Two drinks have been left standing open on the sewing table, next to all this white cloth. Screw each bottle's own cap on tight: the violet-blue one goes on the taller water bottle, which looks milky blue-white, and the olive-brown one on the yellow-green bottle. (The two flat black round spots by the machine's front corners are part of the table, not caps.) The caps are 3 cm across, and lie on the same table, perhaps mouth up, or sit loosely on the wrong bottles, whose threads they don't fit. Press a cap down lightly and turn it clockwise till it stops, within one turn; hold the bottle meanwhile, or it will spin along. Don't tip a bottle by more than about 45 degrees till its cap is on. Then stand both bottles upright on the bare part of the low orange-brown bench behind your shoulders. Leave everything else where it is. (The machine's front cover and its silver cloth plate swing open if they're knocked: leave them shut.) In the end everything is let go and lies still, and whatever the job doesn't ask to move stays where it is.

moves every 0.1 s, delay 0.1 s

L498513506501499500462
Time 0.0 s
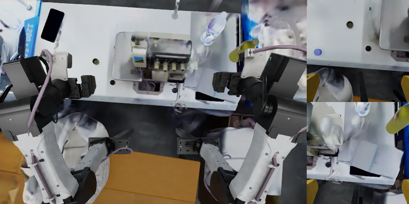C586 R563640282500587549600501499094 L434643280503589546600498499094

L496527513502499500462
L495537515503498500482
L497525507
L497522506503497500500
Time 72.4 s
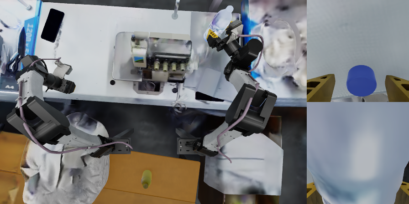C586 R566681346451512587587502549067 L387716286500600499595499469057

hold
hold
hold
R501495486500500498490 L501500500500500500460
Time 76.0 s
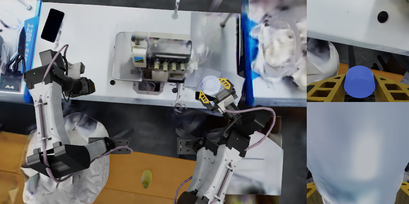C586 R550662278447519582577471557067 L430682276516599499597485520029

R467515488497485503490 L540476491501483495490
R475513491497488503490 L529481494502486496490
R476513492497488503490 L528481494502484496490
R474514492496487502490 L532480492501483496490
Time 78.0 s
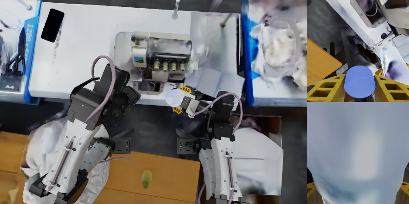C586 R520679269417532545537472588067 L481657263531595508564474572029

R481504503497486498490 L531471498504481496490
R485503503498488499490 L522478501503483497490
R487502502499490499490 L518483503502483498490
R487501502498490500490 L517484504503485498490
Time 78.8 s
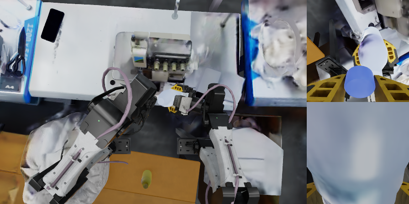C586 R514683269414539532522471593067 L496648259533593514545471584029

R490499502497493502490 L507488504504492499490
R490499501497493502490 L507488504504493499490
R489498501497493502490 L507488504504494499490
R489498501497493502490 L508488504503494499490
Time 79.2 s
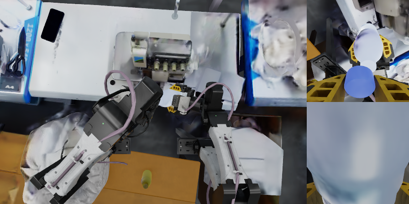C586 R513684269413540530519471594067 L499647259532593516541471586029

R491498501497493503490 L505489504503495499490
R492497501497494503490 L502491504503496499490
R493497501497495503490 L499493504503497500490
R493496501497495503490 L499493504504498500490
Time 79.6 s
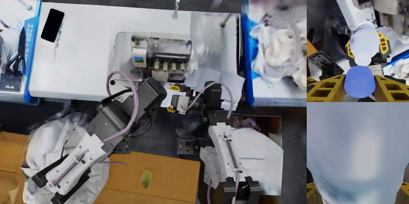C586 R513684269413541528517471594067 L500646259533593517538471588029

R493496501497495503490 L499493503504498500490
R494496501498496504490 L499493503504498500490
R495497499498497503490 L500493503503498500490
R496497498499498503490 L500495502
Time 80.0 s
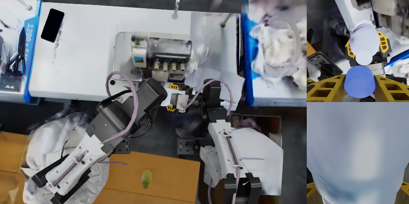C586 R512684270412541525515473595067 L500645259532593519537469588029

R498497499 L500498501
hold
hold
hold
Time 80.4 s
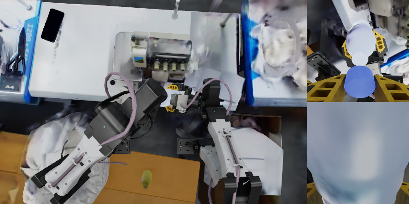C586 R511683269411539523513473595067 L500644260532592521536468588029

hold
L502507502501501499490
L504513503501501497490
L505518503
L502517500
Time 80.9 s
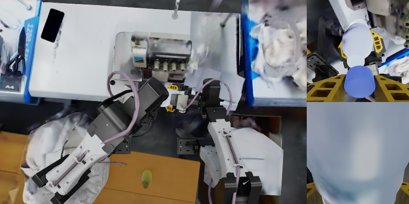C586 R511683269411539523513473595067 L502646262533592522536466587029

L501513499
L501510498
L501509498
L501509498
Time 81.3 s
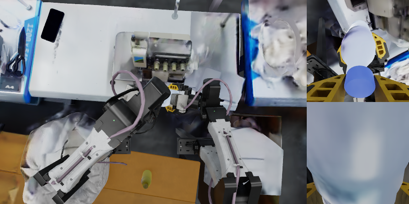C586 R511683270411539523514474596067 L503651263533592522536467587029

L502509498
L503510499
L503507499
L502504498
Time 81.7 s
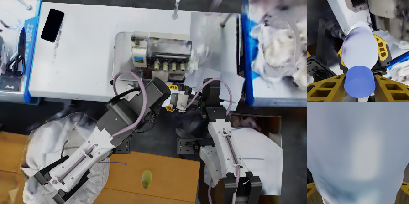C586 R511683270411539524514474596067 L504654263533592521536467587029

L501503498
L501502498
L501502498
L501502498
L500502498
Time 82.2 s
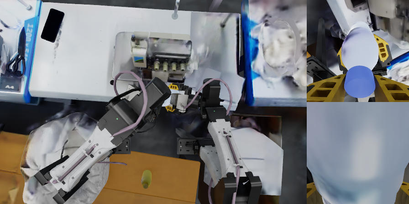C586 R511683270411539524514474596067 L504654263533592522536467587029

L500502497
L500501498
hold
hold
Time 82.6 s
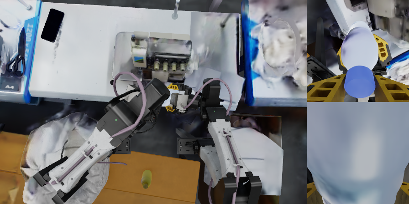C586 R511683270411539524514474595067 L504654263534591522536466587029

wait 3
L501504500
L502507501
L504509502
L505510503
R498499498 L505512503
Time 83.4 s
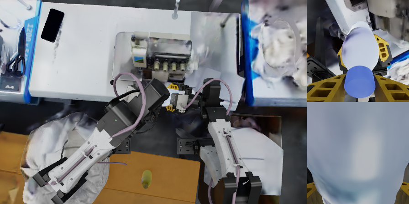C586 R511684270412540525514472595067 L504655263534591523535465587029

R498498498 L506512503
R497497497498498502490 L505511502506519506490
R497497497499498502490 L505511501513538511490
R497496497499498502490 L505510501519554515490
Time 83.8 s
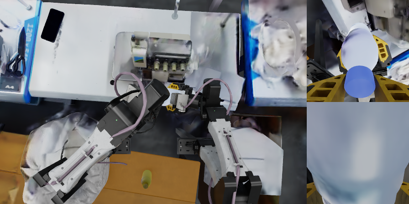C586 R512684270412541525515473595067 L504656263534591524542462583029

R497495498500498502490 L505508501523562517490
R497496499 L504508501524566518490
R498497500 L504508502526568519490
R498497500 L504507502526569519490
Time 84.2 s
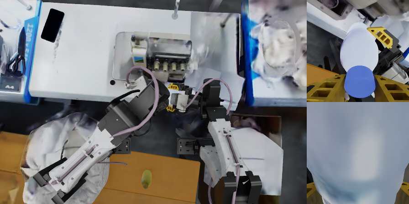C586 R512684270412540524514474596067 L504656263535591523582458538029

R498497500 L504507502526570519490
R498497500 L504507502527570520490
R498497500 L505507502527571519490
R498497500 L505506502528572519490
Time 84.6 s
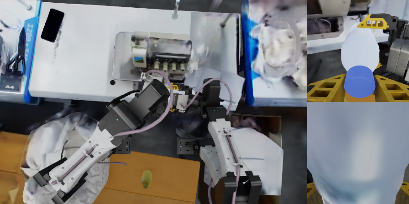C586 R512684270412541524514474595067 L503657262535591523592472472029

R498497500 L505506502528573520490
R499497500 L505506502521556516490
R498497499 L504506501516545513490
R499497499 L505506501512533510490
